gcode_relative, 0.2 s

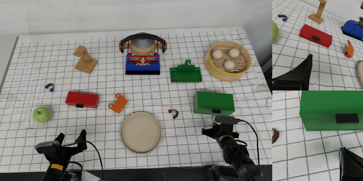R 204 -332 52, 63 -11 -77, -15 -99 1, 0. L 170 275 134, 91 -12 -40, 2 -95 32, 100. Camera 4 3 857, 44 1 -90, -3 -100 -3

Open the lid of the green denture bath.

T1 G91 G1 X5.7 Y-1.5 Z-0.7 A0.0 B0.2 C-0.1 S0.0
